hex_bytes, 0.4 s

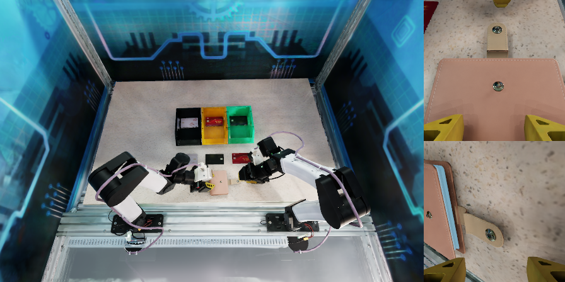R 126 905 336, -60 80 -6, 80 60 3, 39. L -11 913 334, 87 49 6, 6 0 -100, 39. Camera 942, -1 86 50, 100 1 0

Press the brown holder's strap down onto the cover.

85580C85E829849789B997BD8128007EE7CB7E091E
